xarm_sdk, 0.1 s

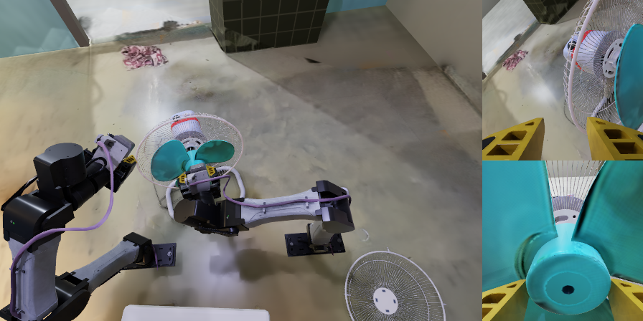R 183 81 409, 96 22 -18, 23 -97 -1, 61. L 182 248 542, 82 -25 -51, -49 -77 -42, 34. Camera -165 -34 1088, 49 -3 -87, -7 -100 -1
right.set_servo_cartesian([182.9, 81.4, 409.1, -177.1, -79.8, 10.2])
right.set_gripper_position(552)
left.set_servo_cartesian([181.5, 247.7, 542.5, -140.7, -48.8, -64.1])
left.set_gripper_position(304)

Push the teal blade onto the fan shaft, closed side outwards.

right.set_servo_cartesian([182.8, 84.1, 404.3, -182.8, -79.5, 16.2])
right.set_gripper_position(428)
left.set_servo_cartesian([181.4, 247.8, 542.2, -140.7, -48.8, -64.1])
left.set_gripper_position(307)
